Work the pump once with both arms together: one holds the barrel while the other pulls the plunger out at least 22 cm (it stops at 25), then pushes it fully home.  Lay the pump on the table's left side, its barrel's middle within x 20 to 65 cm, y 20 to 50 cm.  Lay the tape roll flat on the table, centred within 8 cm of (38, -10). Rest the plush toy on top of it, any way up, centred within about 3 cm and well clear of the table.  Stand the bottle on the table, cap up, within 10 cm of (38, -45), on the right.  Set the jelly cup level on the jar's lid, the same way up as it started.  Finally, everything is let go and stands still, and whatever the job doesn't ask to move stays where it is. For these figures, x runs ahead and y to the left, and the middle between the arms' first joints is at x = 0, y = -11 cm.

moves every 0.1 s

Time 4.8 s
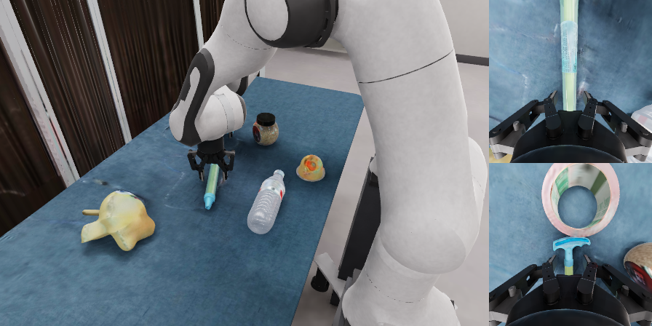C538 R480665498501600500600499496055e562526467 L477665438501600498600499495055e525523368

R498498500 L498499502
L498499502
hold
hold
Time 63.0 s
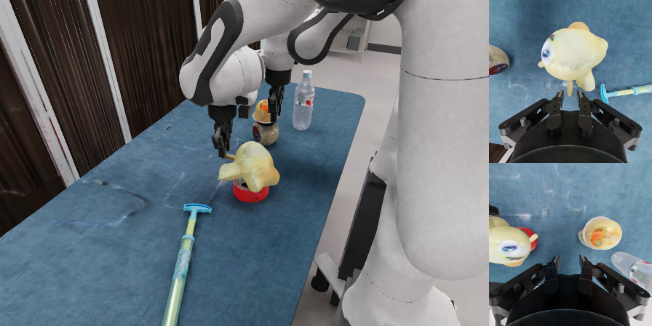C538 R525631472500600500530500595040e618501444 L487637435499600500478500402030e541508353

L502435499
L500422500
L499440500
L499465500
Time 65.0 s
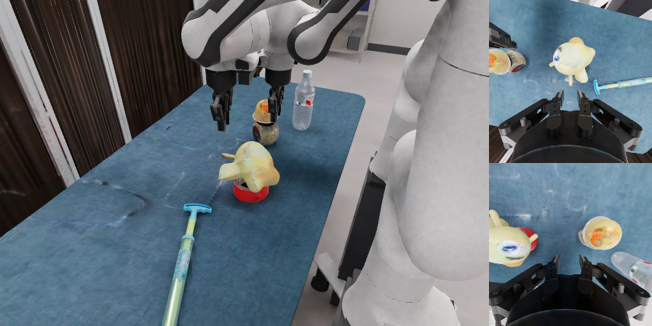C538 R525631472500600500531500595040e618501444 L487616435500600501478501402030e553504349

hold
hold
hold
hold
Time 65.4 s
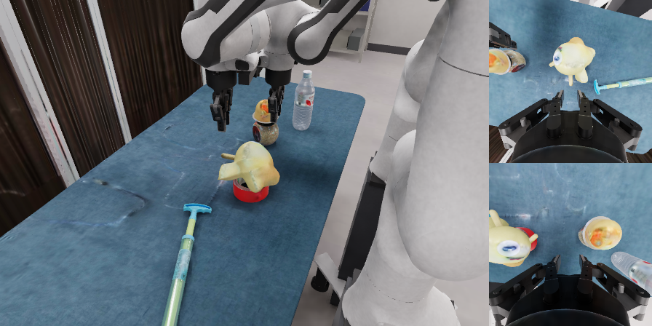C538 R525631472500600500531500595040e618501444 L487616436500600501478501402030e553504349

hold
hold
hold
hold
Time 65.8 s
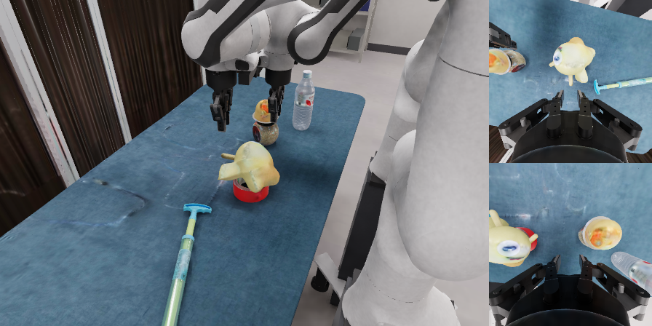C538 R525631472500600500531500595040e618501444 L487616436500600501478501402030e553504349

done
